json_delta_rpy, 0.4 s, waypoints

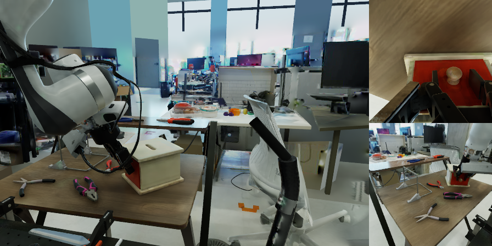R 559 -54 61, 32 -26 -91, 65 76 1, 46. Camera -56 -398 373, 94 25 -25, 26 -97 0

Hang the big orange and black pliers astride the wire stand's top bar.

{"arm": {"position": {"x": -12.4, "y": 14.1, "z": 24.0}, "rotation": {"roll": -2.9, "pitch": 1.6, "yaw": 4.9}, "grip": 0.51}}
